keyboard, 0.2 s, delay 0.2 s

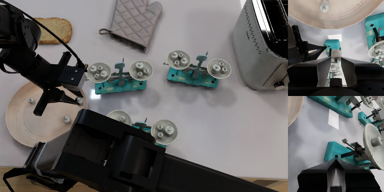R -81 679 234, 50 54 67, 75 -67 -2, 0. L -162 577 301, 55 82 -15, 27 -1 96, 19. Camera 711, 1 88 47, 100 -1 0

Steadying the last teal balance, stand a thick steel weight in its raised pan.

R> r1 L> d35 r8 s19 x11
